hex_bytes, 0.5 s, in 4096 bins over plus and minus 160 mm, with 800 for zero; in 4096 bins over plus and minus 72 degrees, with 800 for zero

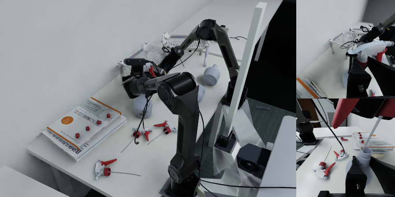R -22 713 945, -55 28 -79, -82 -2 57, 35. L -25 609 940, 12 35 93, 99 -3 -11, 31. Camera 834, 0 62 79, 100 0 0

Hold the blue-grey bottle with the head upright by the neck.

80B8017FC800800800FFF6ED7C984A7D58AB789B8A
